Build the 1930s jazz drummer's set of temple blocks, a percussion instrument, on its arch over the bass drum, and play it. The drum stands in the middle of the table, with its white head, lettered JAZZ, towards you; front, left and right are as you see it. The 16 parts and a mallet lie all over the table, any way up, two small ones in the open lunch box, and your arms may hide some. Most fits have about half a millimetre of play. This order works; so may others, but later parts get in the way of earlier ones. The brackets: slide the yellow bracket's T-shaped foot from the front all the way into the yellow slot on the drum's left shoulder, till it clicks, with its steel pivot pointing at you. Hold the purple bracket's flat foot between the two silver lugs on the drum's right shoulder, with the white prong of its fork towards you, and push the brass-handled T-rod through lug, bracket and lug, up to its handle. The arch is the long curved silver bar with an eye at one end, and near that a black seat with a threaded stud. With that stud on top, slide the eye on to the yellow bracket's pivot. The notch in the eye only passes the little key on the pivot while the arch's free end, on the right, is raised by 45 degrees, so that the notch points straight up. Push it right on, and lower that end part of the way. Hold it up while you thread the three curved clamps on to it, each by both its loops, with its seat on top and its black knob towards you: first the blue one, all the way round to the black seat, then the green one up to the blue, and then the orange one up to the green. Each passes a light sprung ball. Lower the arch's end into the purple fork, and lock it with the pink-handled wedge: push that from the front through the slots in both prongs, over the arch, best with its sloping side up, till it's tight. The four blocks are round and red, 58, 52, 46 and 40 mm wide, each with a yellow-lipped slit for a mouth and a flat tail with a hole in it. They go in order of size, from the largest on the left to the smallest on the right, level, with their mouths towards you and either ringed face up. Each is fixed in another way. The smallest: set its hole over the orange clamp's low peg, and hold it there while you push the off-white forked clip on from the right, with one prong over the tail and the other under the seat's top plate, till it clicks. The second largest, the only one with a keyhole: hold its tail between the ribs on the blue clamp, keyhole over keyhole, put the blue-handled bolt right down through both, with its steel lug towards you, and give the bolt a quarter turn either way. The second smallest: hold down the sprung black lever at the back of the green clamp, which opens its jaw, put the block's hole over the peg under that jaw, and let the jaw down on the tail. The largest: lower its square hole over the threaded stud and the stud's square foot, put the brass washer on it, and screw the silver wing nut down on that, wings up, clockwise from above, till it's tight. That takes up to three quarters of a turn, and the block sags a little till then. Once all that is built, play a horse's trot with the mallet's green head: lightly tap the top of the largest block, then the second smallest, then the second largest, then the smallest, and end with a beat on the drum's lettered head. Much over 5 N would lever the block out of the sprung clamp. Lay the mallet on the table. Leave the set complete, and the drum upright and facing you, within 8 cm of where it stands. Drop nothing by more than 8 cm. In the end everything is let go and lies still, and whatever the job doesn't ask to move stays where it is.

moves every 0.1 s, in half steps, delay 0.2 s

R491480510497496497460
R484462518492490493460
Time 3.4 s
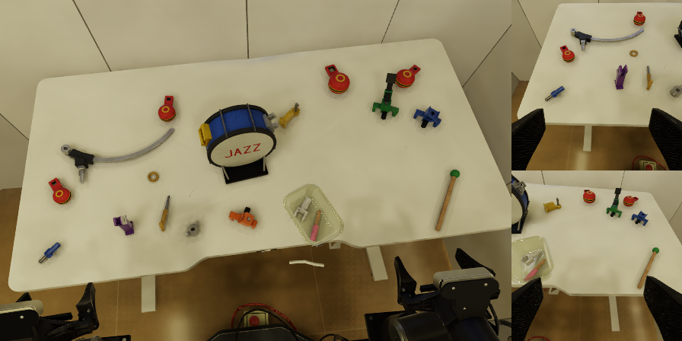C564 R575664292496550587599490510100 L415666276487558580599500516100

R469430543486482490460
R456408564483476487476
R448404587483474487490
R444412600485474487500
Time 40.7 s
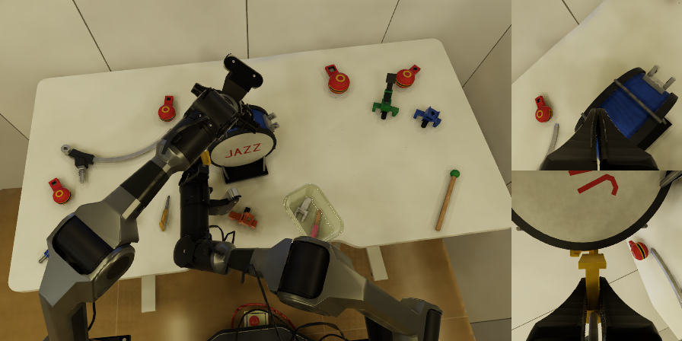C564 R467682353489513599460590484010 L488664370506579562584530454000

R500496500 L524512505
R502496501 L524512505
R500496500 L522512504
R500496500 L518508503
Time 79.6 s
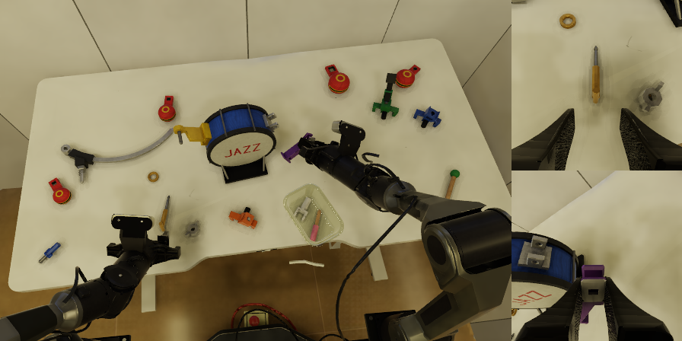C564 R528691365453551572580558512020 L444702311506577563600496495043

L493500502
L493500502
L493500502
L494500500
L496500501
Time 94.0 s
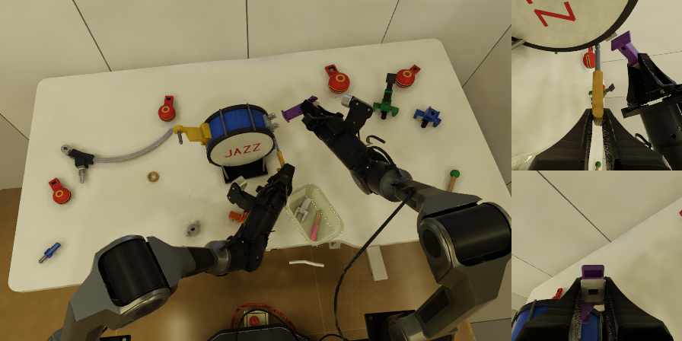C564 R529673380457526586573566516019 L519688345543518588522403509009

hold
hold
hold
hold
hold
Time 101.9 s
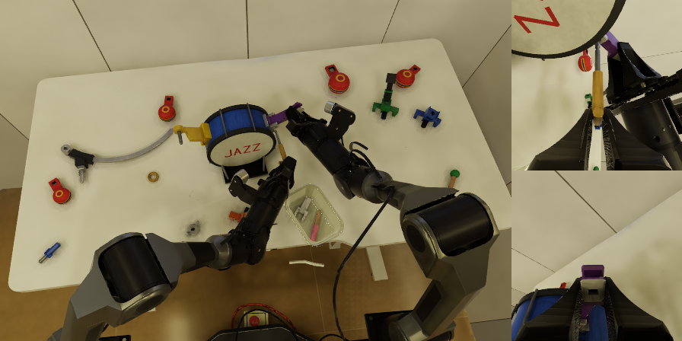C564 R520678379456526586572568516019 L520685348543516589523403507010

hold
L501500504500498500491
L499500510
L498500508
L496500505
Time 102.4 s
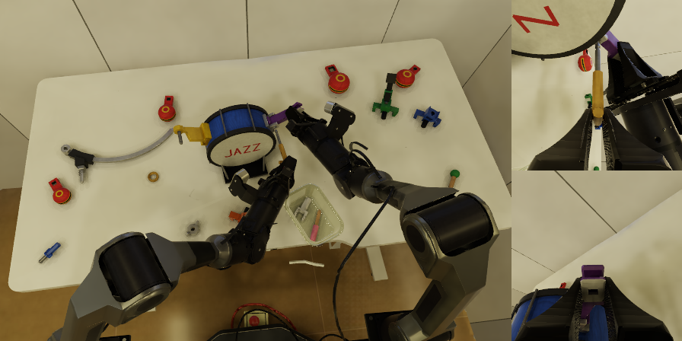C564 R520678379456526586572568516019 L521685349543516589523403506010

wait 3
L496500505
L495500509
L495500511
L497500512
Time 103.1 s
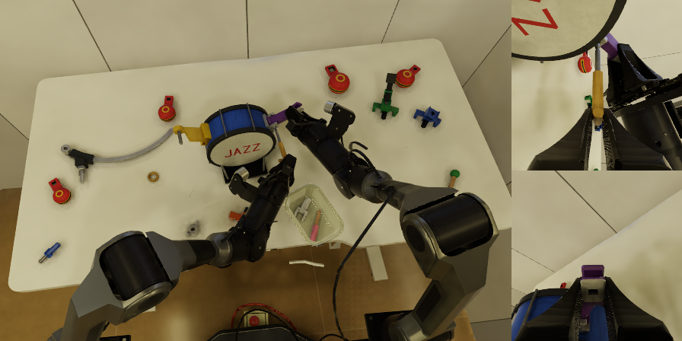C564 R520678379456526586572568516019 L520685350542516589523403507010

L499498512
L496498513
L497498510
L498500506
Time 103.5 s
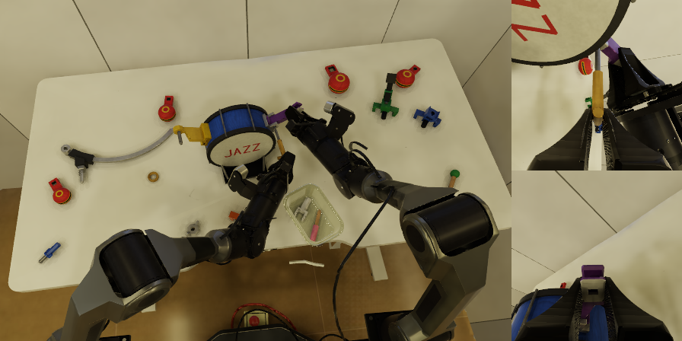C564 R520678379456526586572568516019 L520685352542516589523403507010

hold
hold
hold
hold
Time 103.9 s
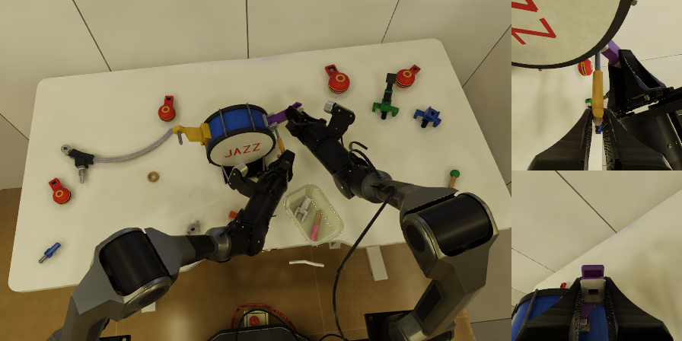C564 R520678379456526586572568516019 L520686352542516589523403507010

L496500507
L496498513
L496498515
L497500518
L496500520
L496500522
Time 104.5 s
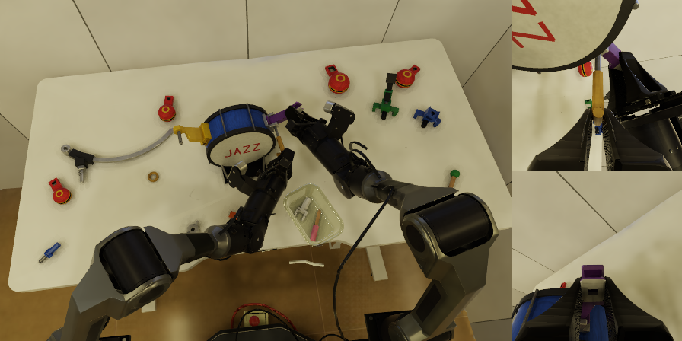C564 R520678379456526586572568517019 L519686354542516589523403507010

L496500520
L497500518
L495498517
L491498518500498500491
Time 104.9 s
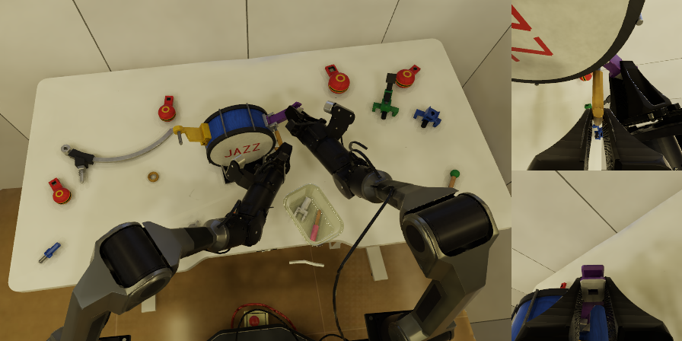C564 R520678379456526586572568517019 L518686358542516589523403506010

L487494517500496500491
L484494520501494498491
L482492520502494499491
L479492521502492499491
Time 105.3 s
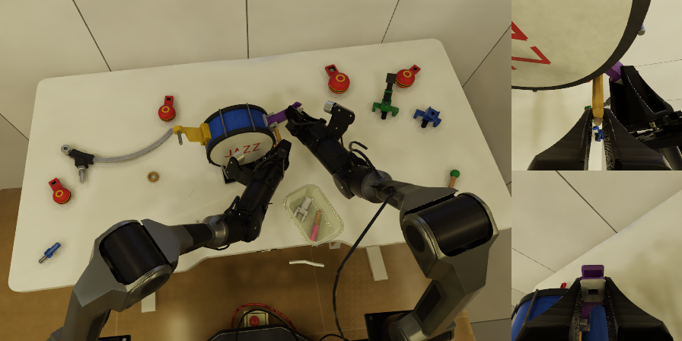C564 R520678379456526586572568517019 L518685360542516589523403507010

L477490521503492497491
R504502499 L474488524503490497491
R504502499 L473488521503490497491
L475488522503490497491
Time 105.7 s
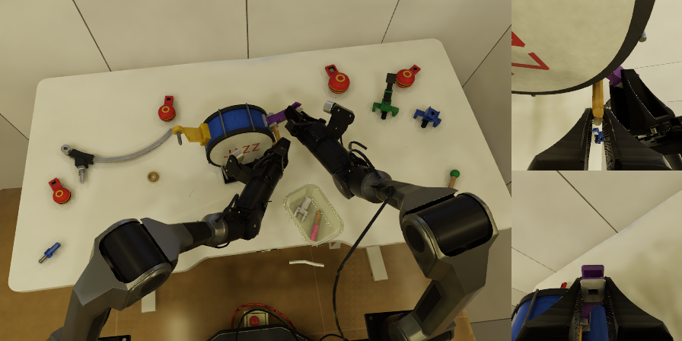C564 R520678379455526585572568517019 L517685360542516589523403507010

L475488522503492497491
L475488522503492497491
L475488522503490497491
L475490522503490497491
L475488522503490497491
L475488522503492497491
L475488522503492497491
L480490517502492499491
L483492514502494499491
L486494513
L491496508502496499491
L494498505500498500491
L498500501
R502500501500500500516 L497500503500498500516
R502502501500500500516 L497500503500498500516
R502500501500500500512 L497500503500498500511
R505488510
R509480513503504503500
R508480515503506503500
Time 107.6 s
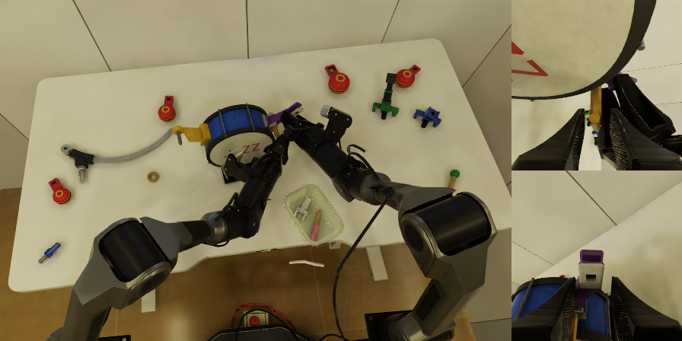C564 R519681376454529584573566517034 L517685361541516590523403507024

R508480515503506503500
R508480515503506503500
R510480515505506504500
R510480515505506504500
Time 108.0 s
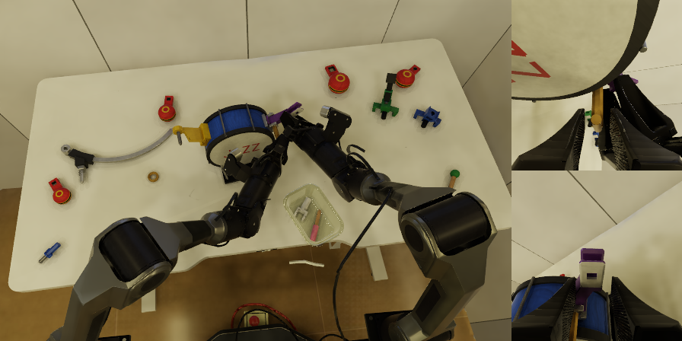C564 R519681376453529583573566517034 L516685361540516590523403507024

R510480515505506504500
R510480515505506504500
R510480515505506504500
R510480515505506504500
R510480515505506504500
R508480515503504503500
R507482512503504503500
R504484509
R504484509
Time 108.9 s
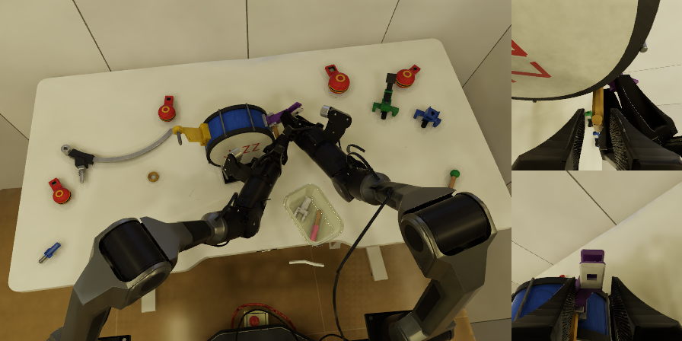C564 R519681377454529584573566517034 L516685361540516590523403507024

R504484509
R502484509
R502484507
R502484507
R502484509
R502484509
R502484507
R502484507
R502484509
R502484509
R502484507
R502484507
R512476503 L493498488
R519470499 L488496476
R534458491504502501526 L477492458500500500525
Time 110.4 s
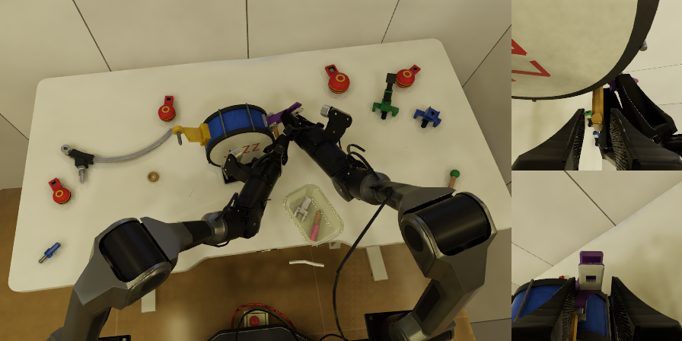C564 R519681377454529584573567516034 L516686361540516590523403507024

R545452482502502499526 L466480444500500500525
R536464475501500490514 L453462445499500502512
R523478471499500481500 L443450452497500503500
R514488473498498477500 L442450462496500505500
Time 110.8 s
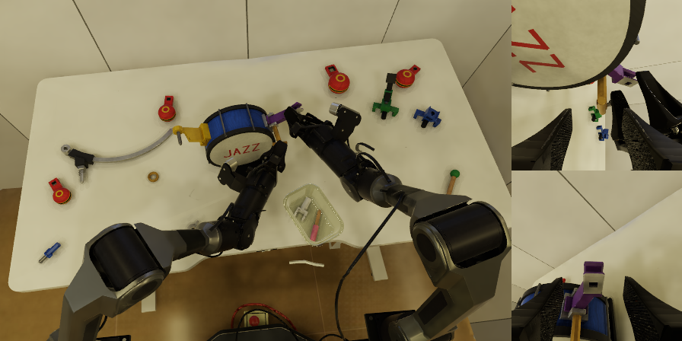C564 R524675375455529585574565517059 L512684353541518590525404507048

R506494471500498473500 L442450464495502509500
R501496467500496473500 L437456465494502513500
R498498464498494470500 L433456466492502514500
R501496475499498481500 L450470477493500510500
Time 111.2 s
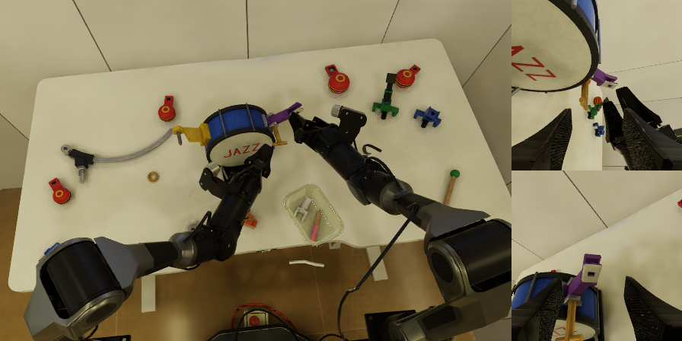C564 R525675370458537583583554518060 L503674346541519589529404507048

R499500466496494476500 L449470483492504512500
R499502454496490472500 L442464485491506516500
R499500460496492476500 L449470488491506516500
R497504451495488474500 L457480513491512523500
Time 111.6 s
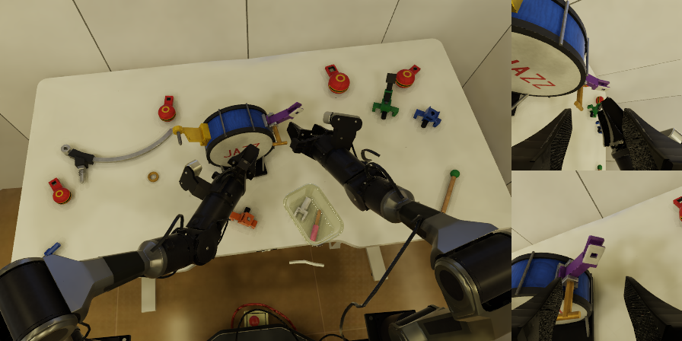C564 R525677364461545580589541520060 L495667343542524588535407509048

R494506440492484469500 L462488537489520530500
R494510426490478464500 L453490549487524538500
R494512419488474463500 L443486552488526542500
R499514418489474466500 L431488543489524545500
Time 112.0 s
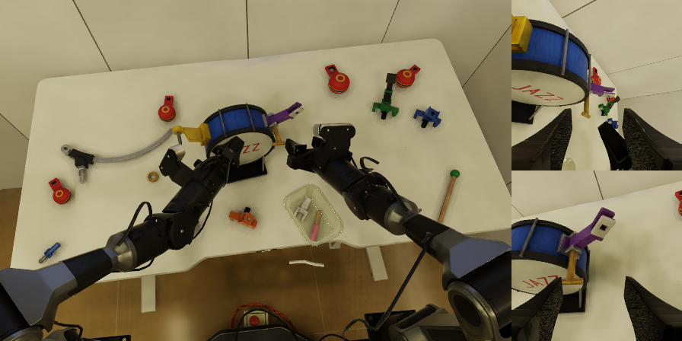C564 R523679354462555574593526528060 L488664348544535583548413511048

R502512420489474466500 L422490532490524543500
R504506443495480476500 L441492518493518531500
R505506445494480477500 L439490509492516529500
R506506442494478477500 L429488507489514530500
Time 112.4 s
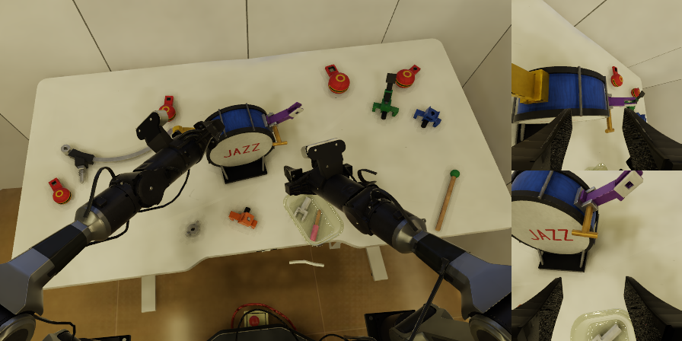C564 R523682341464567564591511540060 L476662355543549575568427508048

R505504445493482481500 L430488505490512526500
R506504443492480483500 L422490503490510528500
R506504443492480483500 L416492496488508528500
R505506441492478483500 L412494493487508530500
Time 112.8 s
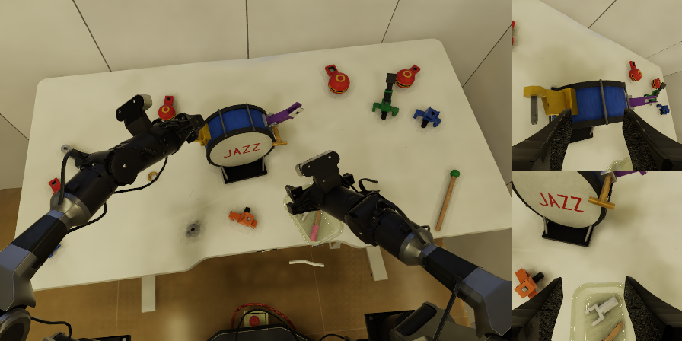C564 R524684333465574557586502550060 L465661357541559570578438507048

R502506442492478485500 L408494488487506532500
R500506444492476485500 L407494484485504529500
R497506445491476487500 L406492481483502529500
R498502462494482492500 L432492484488500519500
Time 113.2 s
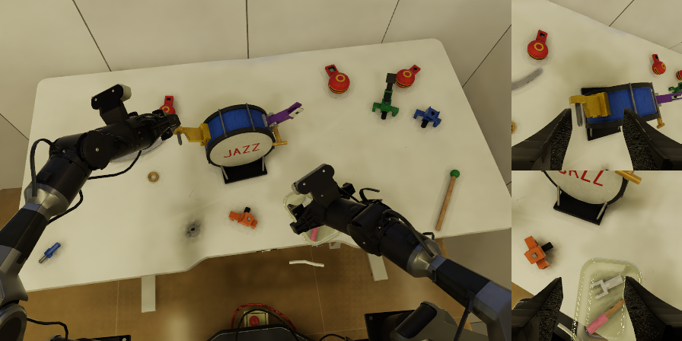C564 R524686323465580549578497562060 L451661356533570564587452507048

R483506479494482492500 L431492480488498519500
R468512489494480492500 L424492476486498521500
R454516493493476490500 L411492470483498524500
R463508500493484494500 L432492476488498519500
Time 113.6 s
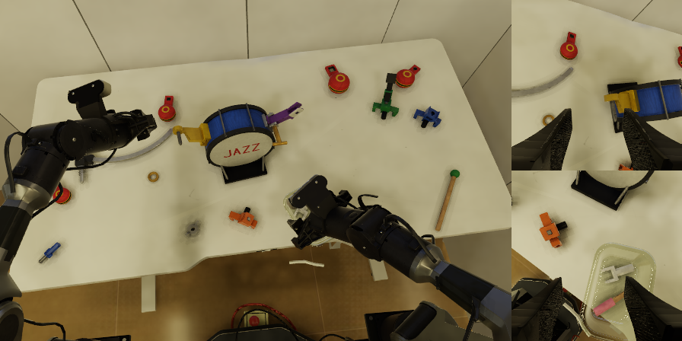C564 R522688317465584541570495571060 L440660354525577558592463510048

R457508504493482494500 L434490470487496517500
R448512506493480494500 L426488466484494518500
R439516509492476491500 L414488460482492520500
R454510508495484494500 L432490468487494517500
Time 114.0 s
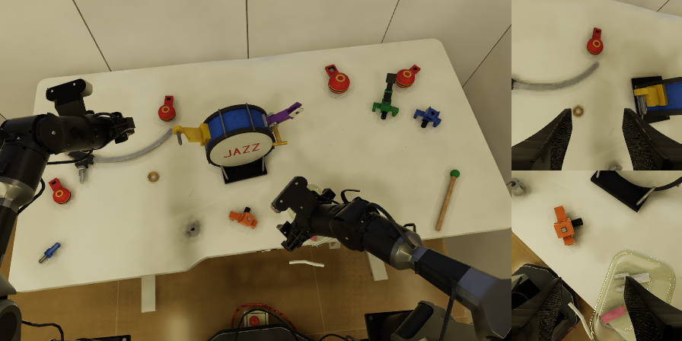C564 R515691317465588533561495579060 L429659351516584552595473514048

R454510508494482492500 L433490464485494516500
R448514508494480492500 L427488458483492516500
R438518507493474490500 L416488451480490517500
R442516506492476491500 L417512462480490517500
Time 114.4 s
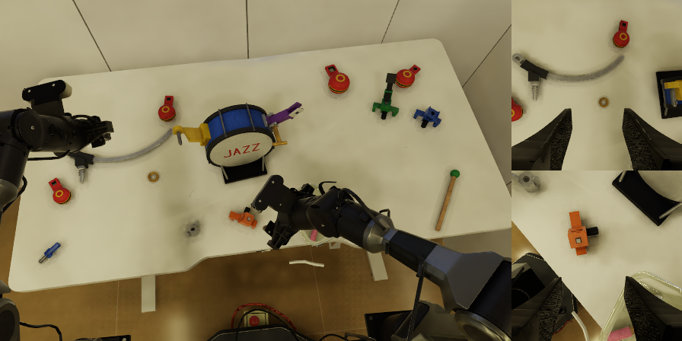C564 R507694318466591525550495586060 L418658346507589546597483518048

R450512506494480492500 L424536474479492515500
R463506504495486494500 L442540483483494510500
R479502502496494499500 L454560493482496505500
R489498503 L463576500482498503500
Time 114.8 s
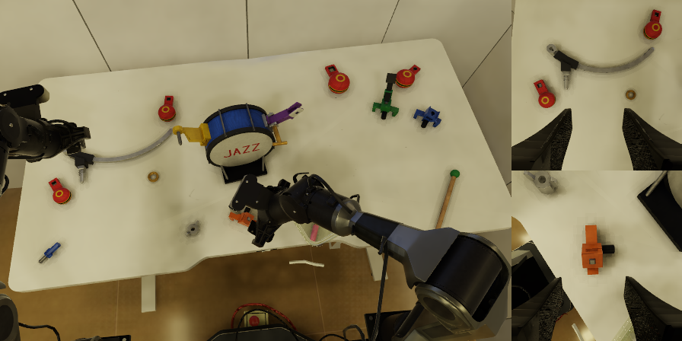C564 R499698318468593518538496592060 L406660343497592539597493523048

R495494503 L462588508482498503500
R495492503 L471564506489498503500
R495492503 L469562508489498503500
R494492505 L466568509489498503500
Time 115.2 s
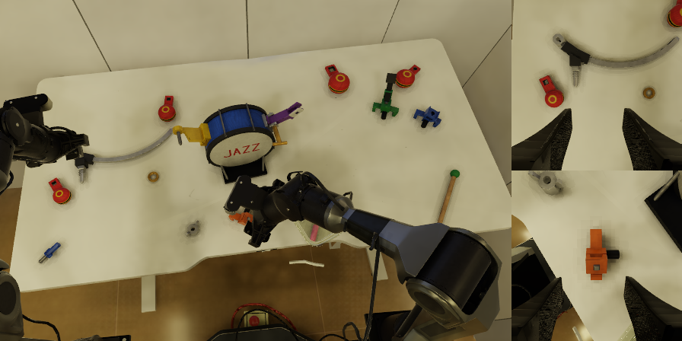C564 R498699318469594516537496593060 L402672344496595531597496523048

R494492505 L461582512486498504500
R494492505 L469564506489498503500
R497494503 L470562504489498503500
R497494503 L470560504489498503500
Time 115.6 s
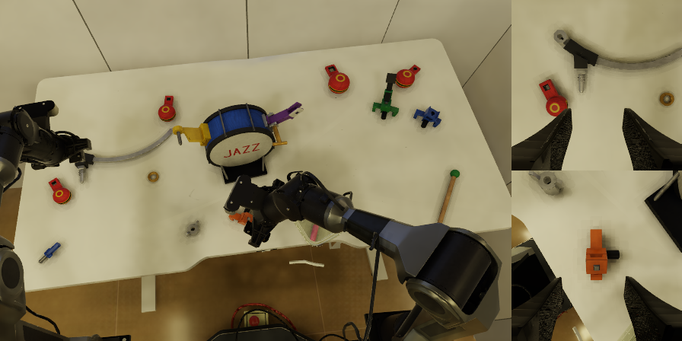C564 R498699318469594516537496593060 L398683347495596526597499523048

R497494503 L469560506489498503500
R495494503 L472554504491498504500
R495494503 L474540505493498502500
R497494503 L476530505
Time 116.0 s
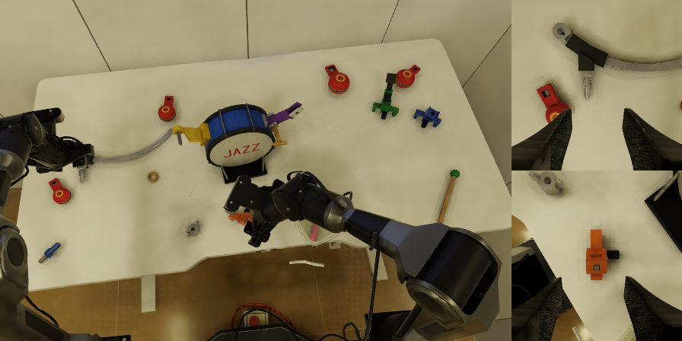C564 R498699318468594516537497593060 L395692348495598521597501522048

R497494503 L478524504
R497494503 L482518503498496501500
R497494503 L483516501
R497494503 L483516501495498503500
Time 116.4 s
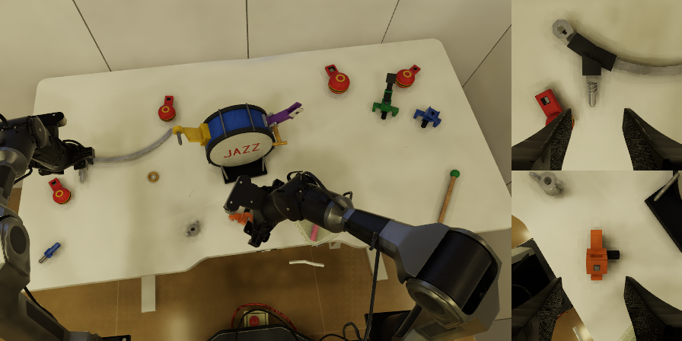C564 R498699318468593516537497593060 L393697349494598519597501522048

R497494503 L483516501
R497496503 L483516501
R498496501 L486510498
L488504499
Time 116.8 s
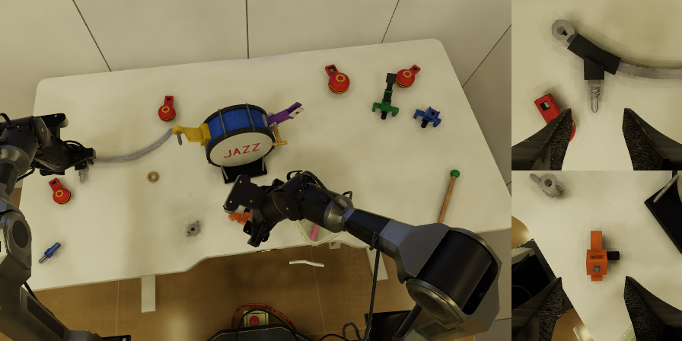C564 R498698318468593516537497593060 L392700350494598518598502522048

L488500497
L488500497
L488500497
L488500497
L489500495
L489500495
L491500495
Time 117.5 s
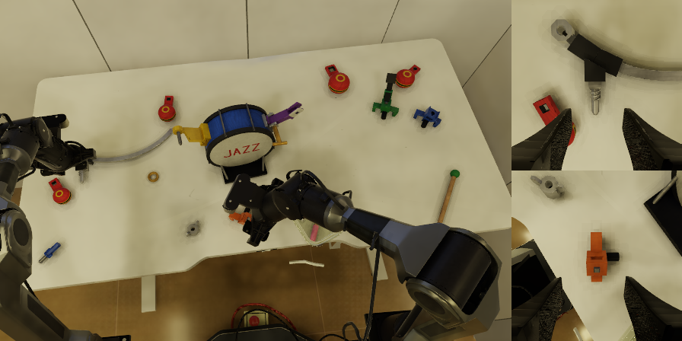C564 R498698318468593516537497593060 L391700350494598518597502522048

L493500496
L494500498
L495500496
hold
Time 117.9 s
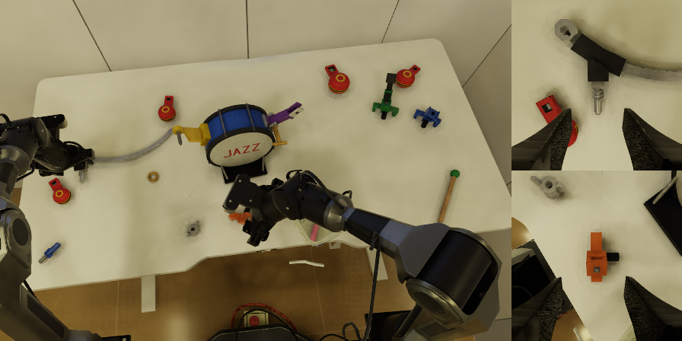C564 R498698318468593516537497593060 L390700350493598517597503523048

hold
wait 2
R497508503498500493500 L501510502498498499476
R494516505493500488500 L502520507498500499476
R491530508487500480500 L503534511500500500488
